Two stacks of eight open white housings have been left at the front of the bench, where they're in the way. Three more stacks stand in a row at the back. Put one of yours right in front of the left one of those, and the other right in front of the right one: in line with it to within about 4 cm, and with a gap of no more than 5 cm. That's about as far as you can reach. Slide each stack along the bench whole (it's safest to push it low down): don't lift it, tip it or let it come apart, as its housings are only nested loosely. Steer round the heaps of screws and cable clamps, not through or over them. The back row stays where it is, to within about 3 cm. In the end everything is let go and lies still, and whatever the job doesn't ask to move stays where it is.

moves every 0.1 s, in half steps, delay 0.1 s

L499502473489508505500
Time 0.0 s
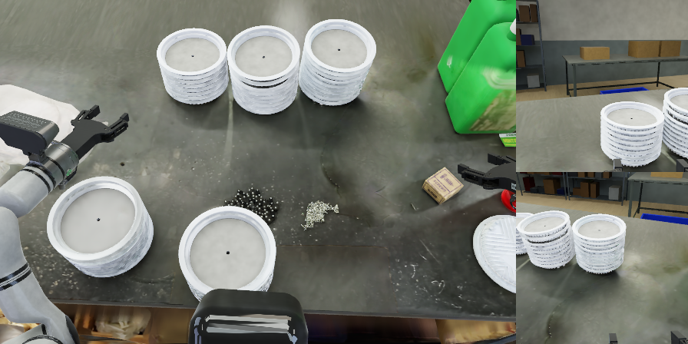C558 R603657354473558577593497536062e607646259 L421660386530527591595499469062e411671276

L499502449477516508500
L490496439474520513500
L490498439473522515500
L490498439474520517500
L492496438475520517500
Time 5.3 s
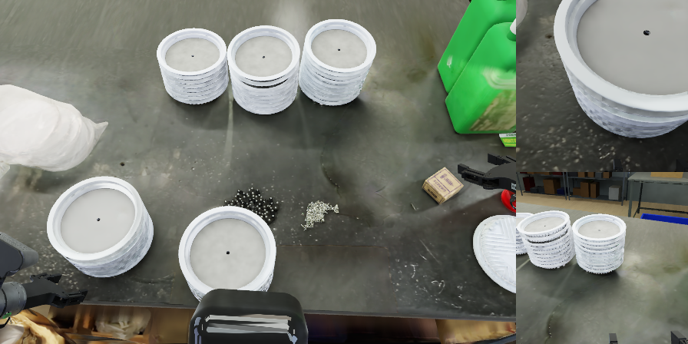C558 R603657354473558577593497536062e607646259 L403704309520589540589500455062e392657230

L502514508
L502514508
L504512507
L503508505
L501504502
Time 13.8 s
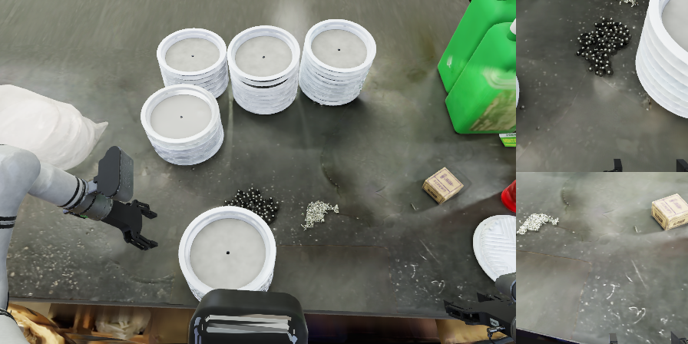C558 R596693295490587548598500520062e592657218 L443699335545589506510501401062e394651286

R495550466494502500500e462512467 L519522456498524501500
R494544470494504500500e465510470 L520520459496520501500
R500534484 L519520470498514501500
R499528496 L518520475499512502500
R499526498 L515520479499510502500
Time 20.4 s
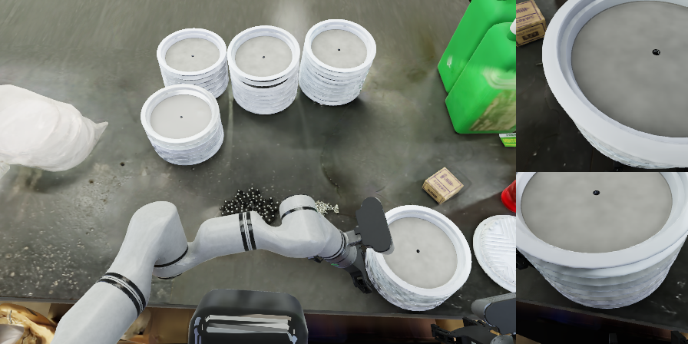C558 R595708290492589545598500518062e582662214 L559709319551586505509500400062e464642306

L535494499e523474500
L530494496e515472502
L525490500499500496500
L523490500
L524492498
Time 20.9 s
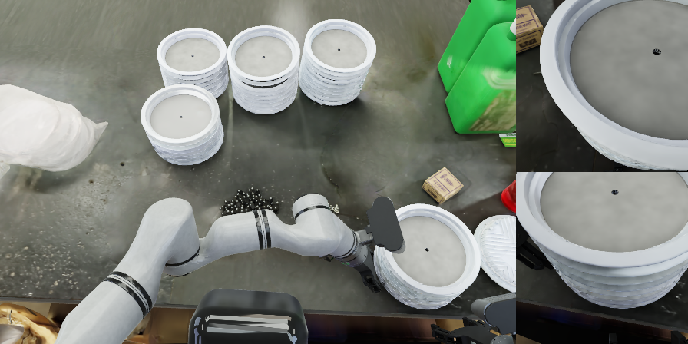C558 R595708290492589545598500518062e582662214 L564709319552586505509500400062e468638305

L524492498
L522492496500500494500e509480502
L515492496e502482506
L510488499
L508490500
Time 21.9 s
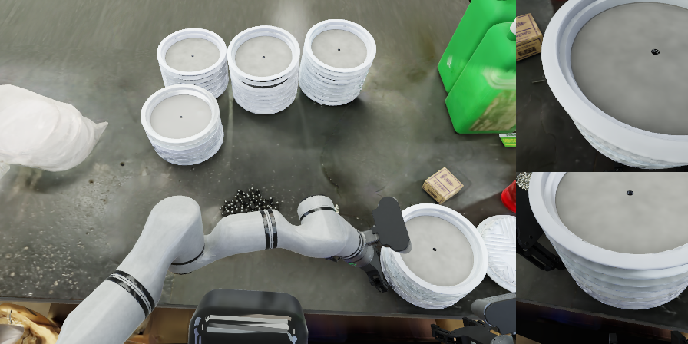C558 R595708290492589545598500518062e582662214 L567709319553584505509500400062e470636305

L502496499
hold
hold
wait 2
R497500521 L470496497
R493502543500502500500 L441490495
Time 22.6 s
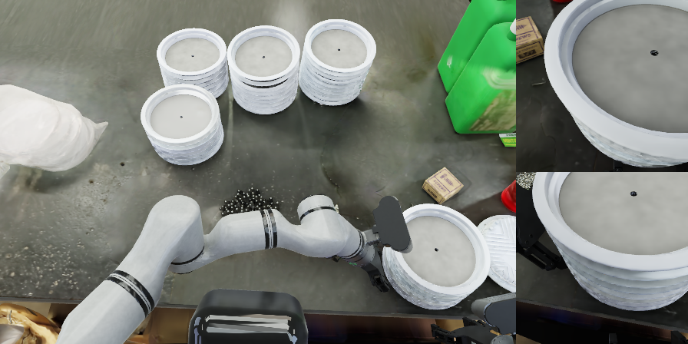C558 R595709291492589544598501518062e582663215 L566707317555584504508499400062e467636306

R493500545 L421492506
R495498535 L415496516
R498500525 L419494513e428490525
R497500521 L417494514e431490520
R498498532502498499500 L417490516501498504500
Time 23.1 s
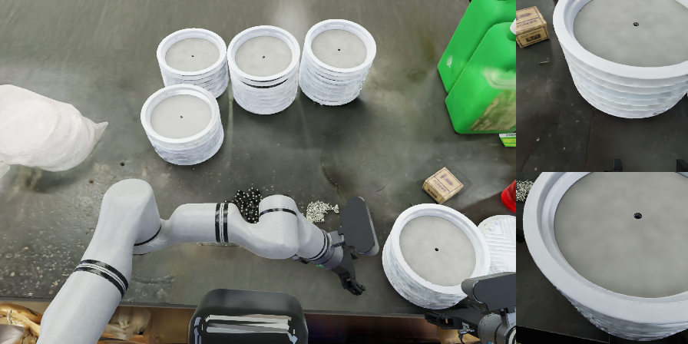C558 R594709299492590544598501518062e587664224 L546703316555583504508499400062e448635313

R498496540502494499500 L417492516500496506500
R496496557502492499500 L419492513500496506500
R494496570504492499500 L419492513
R490494579504490499500 L421492515
R488492582504488499500 L424492516
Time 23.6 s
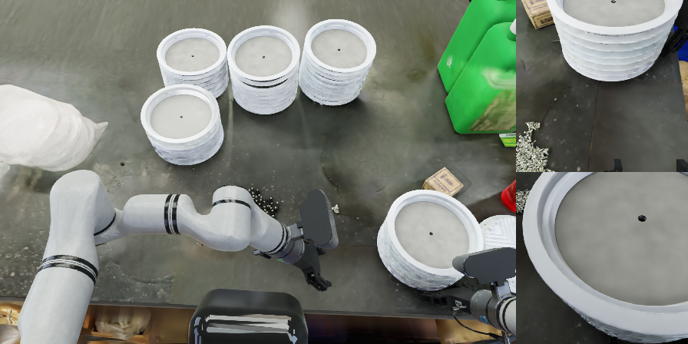C558 R593710311489590543597501523062e592664233 L530700317554584504508499400062e433634314

R493492560504492499500 L447496512e457506493
R491492560504492501500 L447498512e458506490
R489496567504492501500 L437496506
R489492561506492498500 L444498508
R487492561506492500500 L445498510499498504500
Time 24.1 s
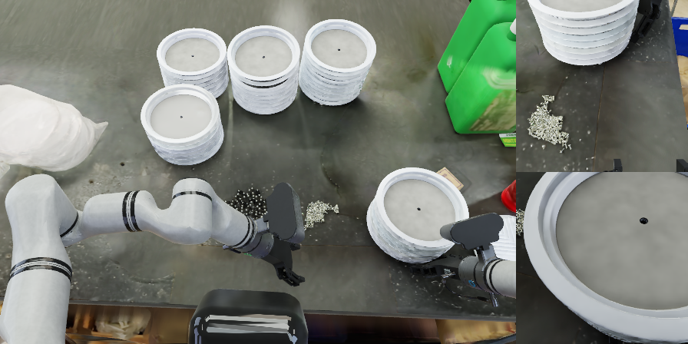C558 R590709327486589543595501530062e596663248 L516697319553584504508500400062e419633312

R485496568502490501500 L437494506
R487492559504492499500 L446496508
R485490562506492498500 L444498508499496504500
R482496567504492501500 L437494506
R486494557506492500500 L446498508
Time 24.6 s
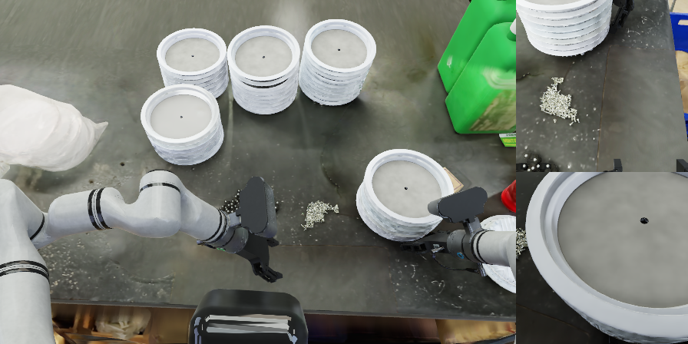C558 R587710340483589542593501536062e596661259 L504694320553585504508500400062e409631308

R481490561506492500500 L446498506
R478496566504492501500 L437494504499500504500
R482492557506492500500 L446498506500498506500e467500478
R479490561507492502500 L446498506e467502476
R476496566502492501500 L436496502
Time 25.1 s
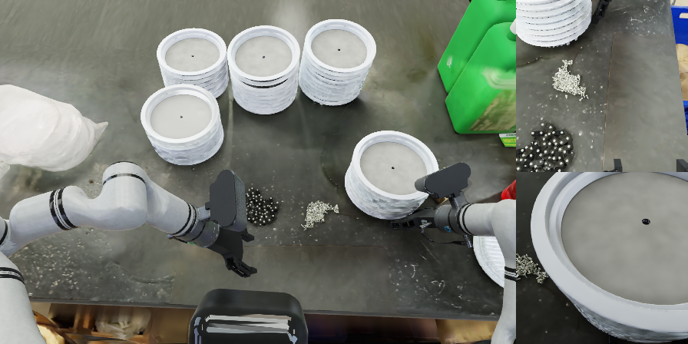C558 R583710353480588542591501542062e594659270 L492691321552585504507500400062e399629302

R478490558504492501500 L445500504
R477486560509492502500 L445498504
R474494565507492502500 L436492502
R477494556504494501500 L445498504499496504500
R473488561507492502500 L445500504497496505500
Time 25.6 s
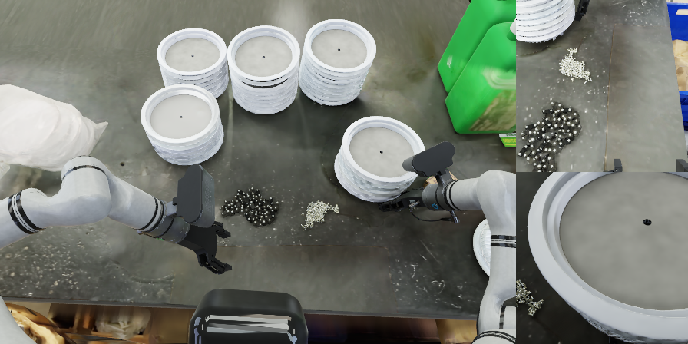C558 R578710366476587543588501548062e591654281 L480688322551586505508501400062e390626295

R470494566507490502500 L438494502
R473492555507494502500 L447498504497496503500
R471488555507494502500 L449498501497496505500
R473494553505492503500 L447496502
R471490553505494503500 L445498504e480500472
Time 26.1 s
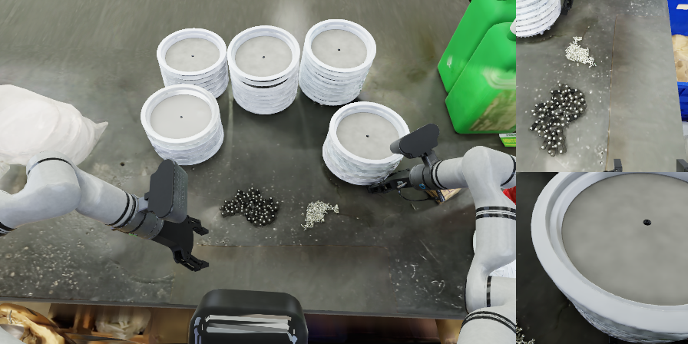C558 R574711377473586543585501553062e587650289 L469686323550586505508501400062e385624289

R479486539504496501500 L467502500e490506484
R481488532504496501500 L475502498
R483494529504496501500 L472500497
R483492531505498503500 L469502500
R483490529505498503500 L475502498
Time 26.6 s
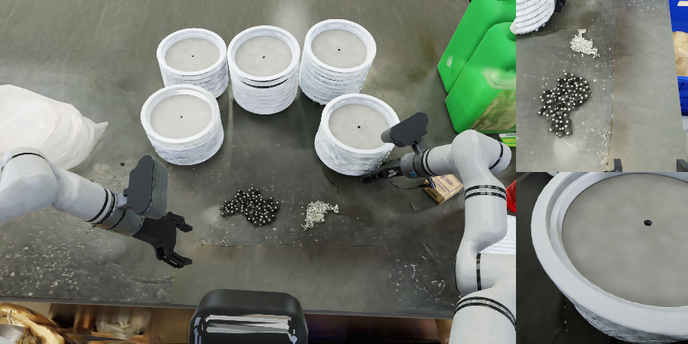C558 R570711384471586543584501555062e583645296 L462685323550586505508501400062e382624284

R486490524504498501500 L479502499
R488490524504498501500 L479502499
R488490524504498501500 L479502499
R487490522505498503500 L479502499
R489490521505498503500 L483504498
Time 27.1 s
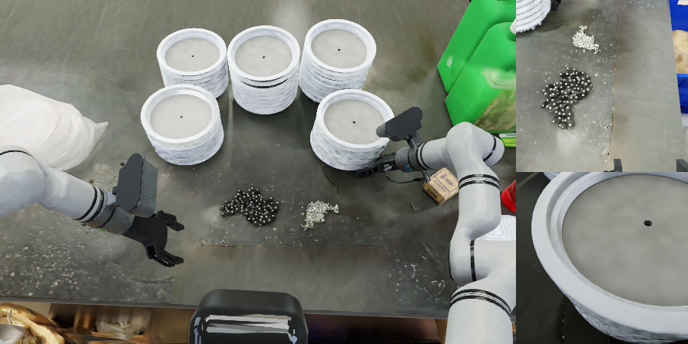C558 R568711387470585543583500556062e581642299 L459684323550586505508501400062e381623282

R491490515 L489504499
R493490512 L493504498
R494490510 L493504498
R496492509 L493504498
R496492509 L493504498
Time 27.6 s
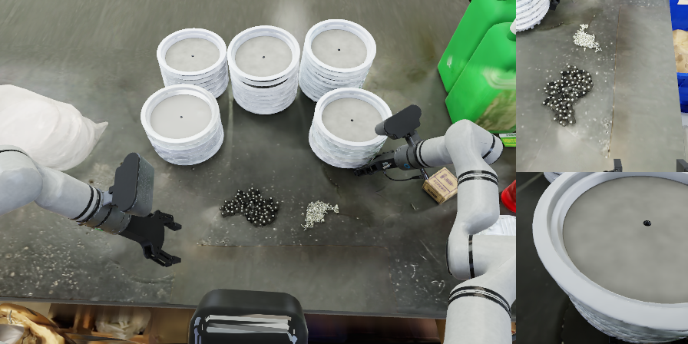C558 R568710388470585543582501557062e580640300 L458684323550587505509500400062e381623282

R496492509 L496504499
R496492507 L498504499
R497496505
hold
hold
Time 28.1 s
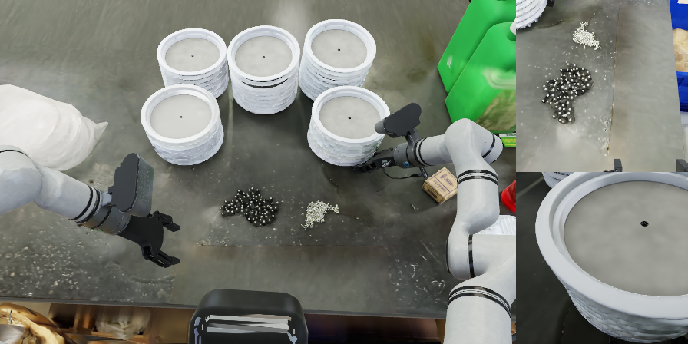C558 R567709389469584544582500557062e581641299 L458684323549587504509500400062e381623282

hold
hold
R516492475
R533484452
R531496454
R535490452
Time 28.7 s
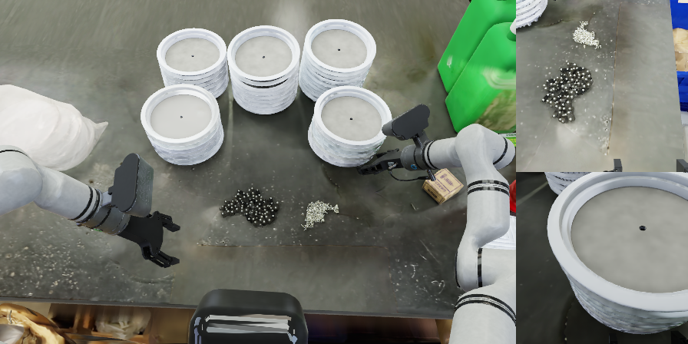C558 R571705383469583546582500557062e586644294 L458684323549587504509500400062e381623282

R532466448
R540452446
R538450447
R524472467
R512498484
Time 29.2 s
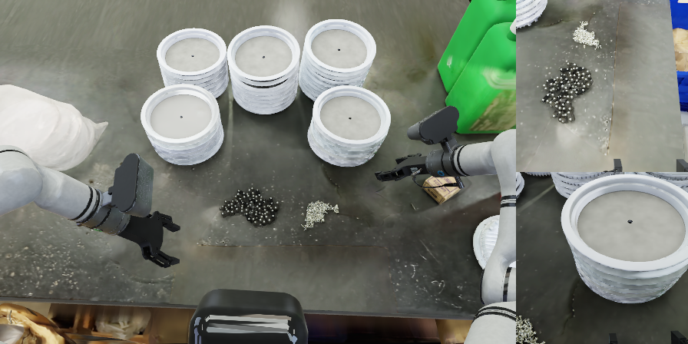C558 R577694375469583546582500557062e592645289 L458684323549587504509500400062e381623282

R506510490
R504508491
R504508491
R504508491
R503506495
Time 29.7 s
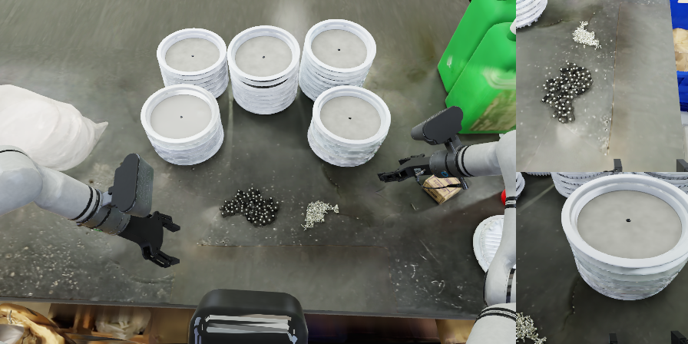C558 R577695374469584545582500557062e593644289 L458684323549587504509500400062e381623282

R501504498
hold
hold
hold
hold
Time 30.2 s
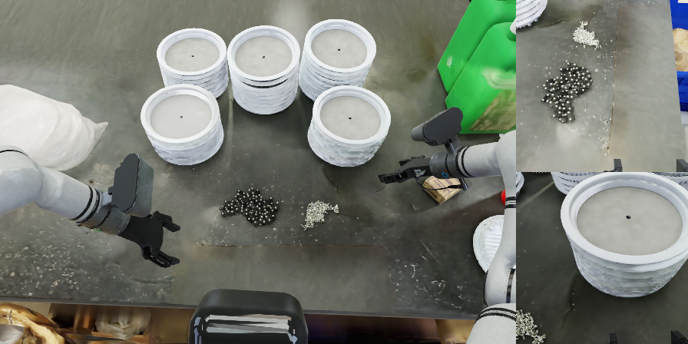C558 R578695374469584545582500557062e593644288 L458684323549587504509500400062e381623282

hold
hold
hold
hold
hold
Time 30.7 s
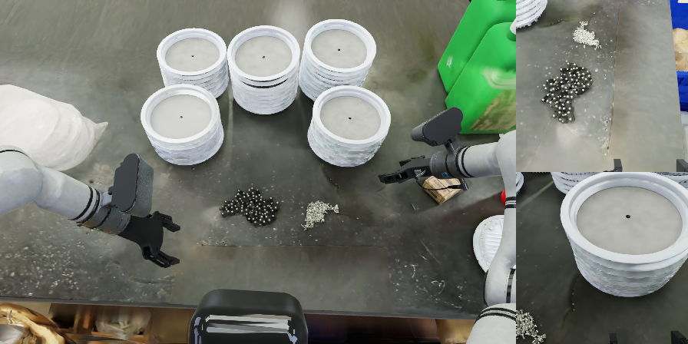C558 R578695374469584545582500557062e593644288 L458684323549587504509500400062e381623282

hold
hold
hold
hold
hold
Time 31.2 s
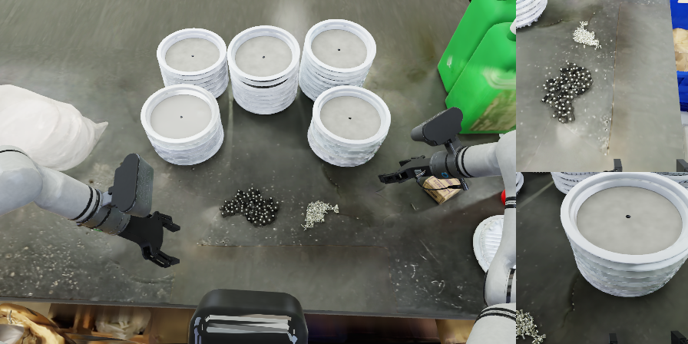C558 R578695374469584545582500557062e593644288 L458684323549587504509500400062e381623282

done
